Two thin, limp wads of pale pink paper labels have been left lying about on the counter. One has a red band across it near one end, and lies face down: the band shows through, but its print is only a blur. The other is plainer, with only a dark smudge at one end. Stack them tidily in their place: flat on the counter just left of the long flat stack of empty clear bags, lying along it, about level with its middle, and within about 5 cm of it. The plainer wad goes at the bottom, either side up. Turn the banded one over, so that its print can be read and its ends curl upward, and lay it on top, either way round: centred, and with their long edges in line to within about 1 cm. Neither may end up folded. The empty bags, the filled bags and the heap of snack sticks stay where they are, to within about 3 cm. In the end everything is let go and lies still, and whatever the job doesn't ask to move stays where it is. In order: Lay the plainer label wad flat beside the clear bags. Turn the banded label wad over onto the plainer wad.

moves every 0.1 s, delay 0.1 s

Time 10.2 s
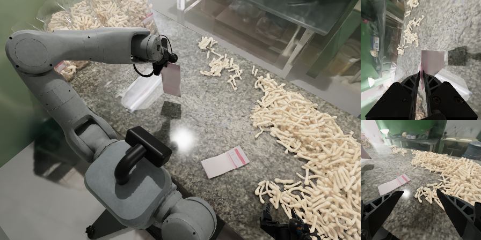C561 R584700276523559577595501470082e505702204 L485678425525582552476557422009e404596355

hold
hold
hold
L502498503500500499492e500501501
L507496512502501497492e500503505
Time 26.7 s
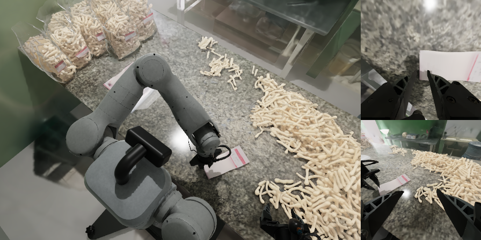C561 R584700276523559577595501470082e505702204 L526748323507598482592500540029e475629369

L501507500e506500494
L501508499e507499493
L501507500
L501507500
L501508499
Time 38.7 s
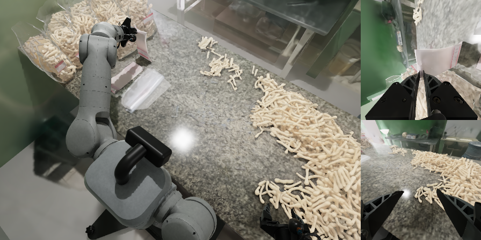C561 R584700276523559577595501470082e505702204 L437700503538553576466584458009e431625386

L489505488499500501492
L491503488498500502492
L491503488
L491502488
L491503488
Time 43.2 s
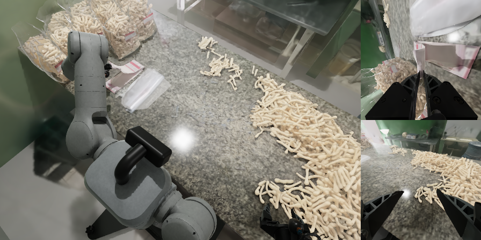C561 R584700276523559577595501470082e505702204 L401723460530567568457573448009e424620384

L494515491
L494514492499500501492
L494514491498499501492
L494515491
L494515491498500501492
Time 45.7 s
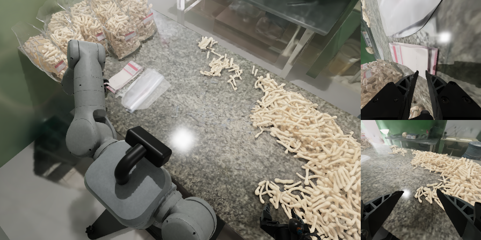C561 R584700276523559577595501470082e505702204 L393744449527573563453567443021e418630387

L483463480500500500509
L487449487501499501505
L497444498
L503464504
L502487504
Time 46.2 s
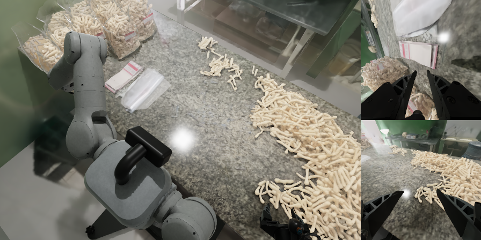C561 R584700276523559577595501470082e505702204 L388724444526573563453567443029e422620384

L501499500
hold
hold
L493477492500500499540
L486456484500500499540
L481444482501500501539
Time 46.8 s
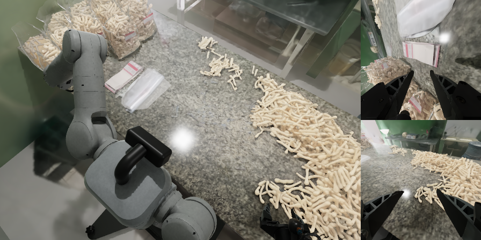C561 R584700276523559577595501470082e505702204 L386716440527573563453567442062e423616381

L482443482501500501519
L489465491501499500508
L496487499
hold
hold
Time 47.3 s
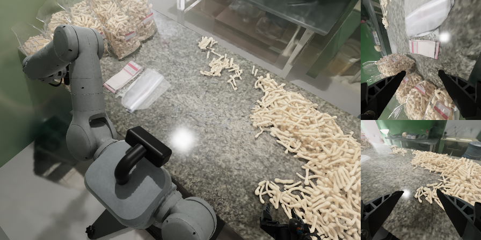C561 R584700276523559577595501470082e505702204 L381702436527573563454567442081e425608375

hold
hold
hold
hold
hold
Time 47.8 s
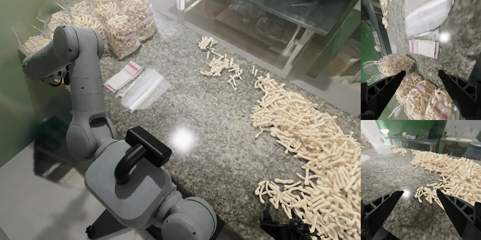C561 R584700276523559577595501470082e505702204 L381702436527573563454567442081e425607375

hold
hold
hold
hold
hold
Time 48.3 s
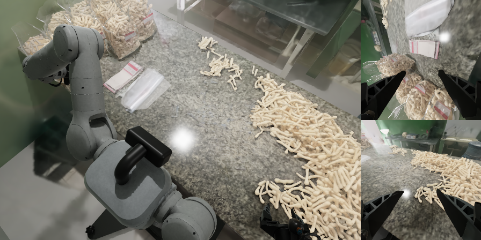C561 R584700276523559577595501470082e505702204 L381702436527573563454567442081e425607375

done
